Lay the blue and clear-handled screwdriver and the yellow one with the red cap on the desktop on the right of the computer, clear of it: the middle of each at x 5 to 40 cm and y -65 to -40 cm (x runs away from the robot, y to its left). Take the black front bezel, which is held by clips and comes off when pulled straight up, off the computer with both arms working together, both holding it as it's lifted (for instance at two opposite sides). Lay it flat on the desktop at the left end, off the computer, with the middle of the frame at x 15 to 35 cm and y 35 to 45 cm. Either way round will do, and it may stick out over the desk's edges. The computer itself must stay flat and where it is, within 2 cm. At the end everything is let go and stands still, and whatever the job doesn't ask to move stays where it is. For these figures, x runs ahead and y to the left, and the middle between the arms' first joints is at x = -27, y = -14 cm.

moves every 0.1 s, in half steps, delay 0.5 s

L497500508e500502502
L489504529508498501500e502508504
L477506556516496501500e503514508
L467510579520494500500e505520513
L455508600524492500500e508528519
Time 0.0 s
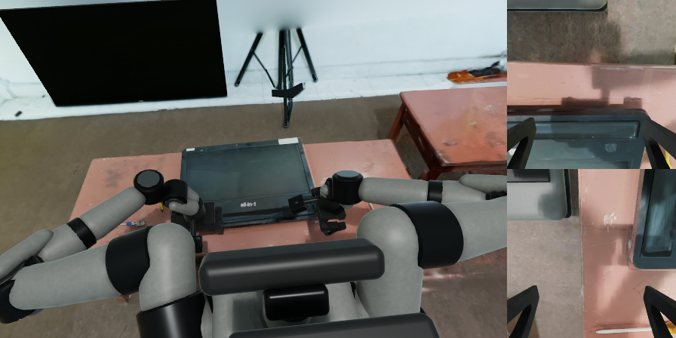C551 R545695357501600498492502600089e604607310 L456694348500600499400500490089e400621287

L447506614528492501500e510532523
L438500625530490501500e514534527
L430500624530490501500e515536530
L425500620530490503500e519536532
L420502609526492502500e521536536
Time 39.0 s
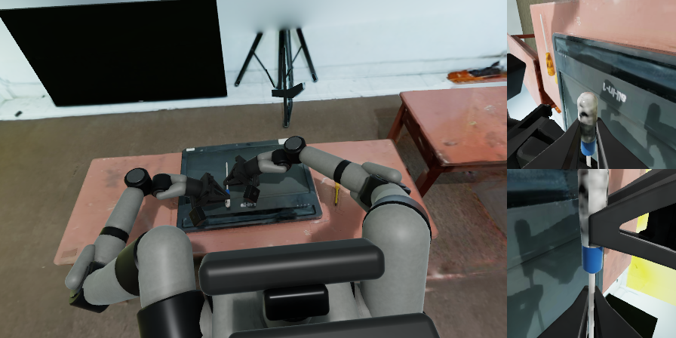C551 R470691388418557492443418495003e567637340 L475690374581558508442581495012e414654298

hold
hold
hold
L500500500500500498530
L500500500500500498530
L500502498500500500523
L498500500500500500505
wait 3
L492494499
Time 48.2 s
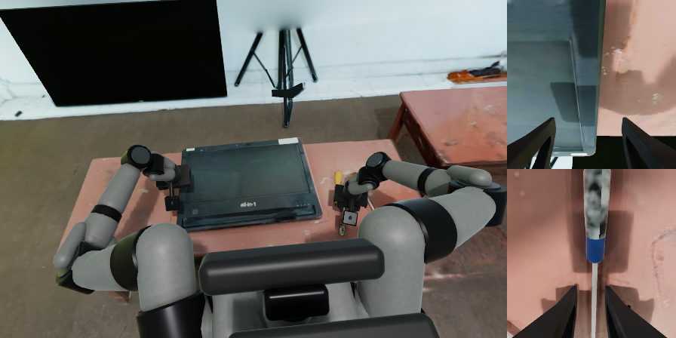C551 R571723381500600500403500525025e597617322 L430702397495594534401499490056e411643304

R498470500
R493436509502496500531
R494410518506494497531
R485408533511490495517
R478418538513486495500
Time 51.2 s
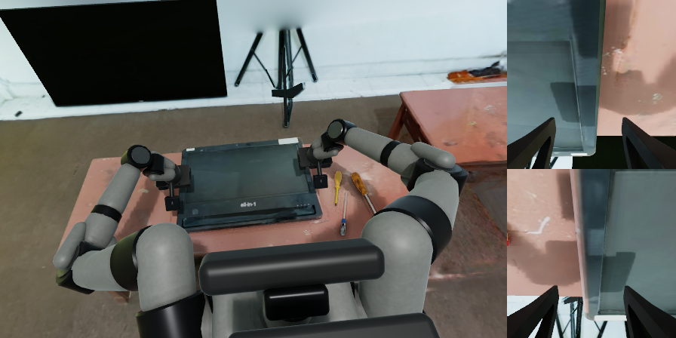C551 R542702415496594534401500489055e584617334 L430702397495594534401499490056e411643304

R500510500 L500506500
R502512498 L500510500
R500510498 L502510500
R500508500 L502512498
R500508500502498500500 L500512498
R500510500 L500514498
R502510500 L500512500
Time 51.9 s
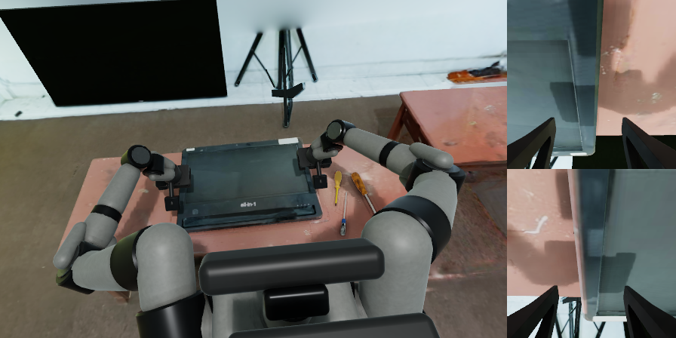C551 R542704415496594534401500489055e583618334 L430703397495594534401498490056e411643304

R502508502 L500512500
R500510502 L500514500
R502510504 L500516500
R500510502 L500514498
R500508502500500498500 L500512498500498498500
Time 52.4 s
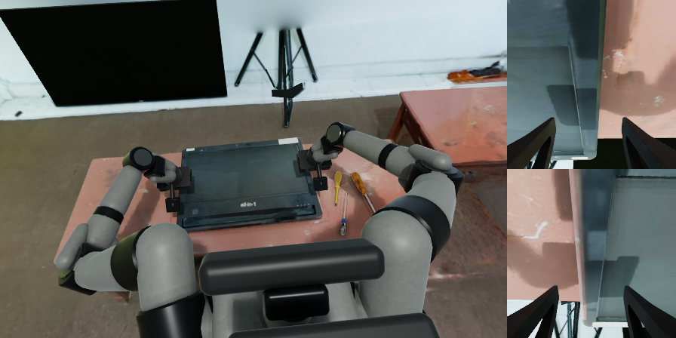C551 R542706415496594533401500487055e583619334 L430705397495594534400498490056e412644304

R500508504 L500512500
R500510502 L500514498
R500510500 L500512500
R500510500 L500512500
R500510502 L500512500
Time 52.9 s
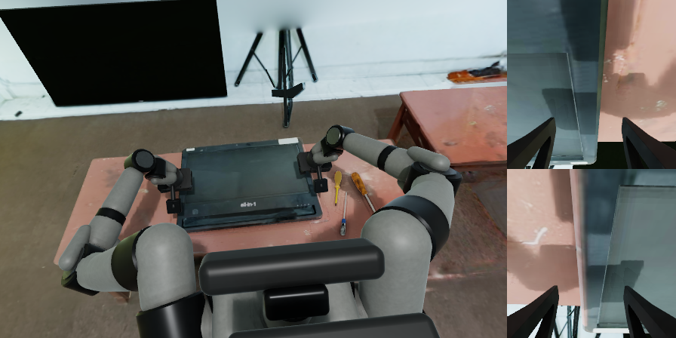C551 R543708415496594533401500487055e583620335 L430707397495594534401499490056e413646304

R500512502 L500514498
R498508502 L500514498
R498508504 L500514498
R498508504 L500514500
R498510504 L500516498
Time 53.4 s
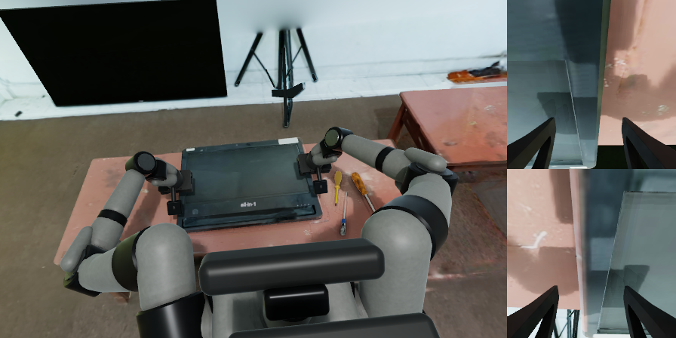C551 R543710415497594533401501487055e582622335 L430709398495594535401499490056e413647303

R500508504 L502514498
R500510502 L502514496
R498512500 L502514498
R500500500 L500500500
R500500500 L500500500
